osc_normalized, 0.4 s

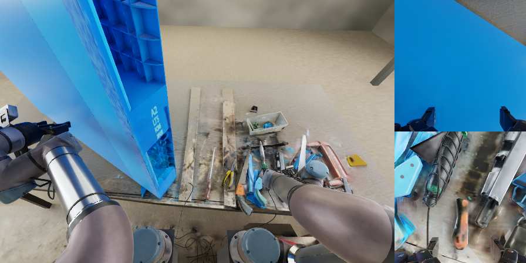R 254 -461 58, 0 0 -100, 27 -96 0, 73. L 382 579 465, 83 -1 -56, 2 100 0, 87. Camera -63 33 990, 62 -1 -78, 1 -100 2

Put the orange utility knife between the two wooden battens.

[0.006, -0.001, 0.000, 0.000, 0.000, 0.000, -0.67, 0.000, 0.000, 0.000, 0.000, 0.000, 0.000, -1.00]
